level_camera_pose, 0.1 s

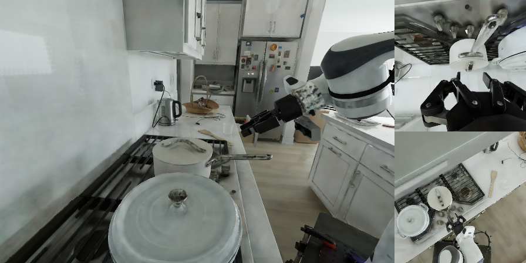R 155 187 519, -81 57 12, -20 -7 -98, 56. Camera 426, 1 35 94, 100 -3 0
R539547380419557512480493402056

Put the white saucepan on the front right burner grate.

R541550377419557515480498402056
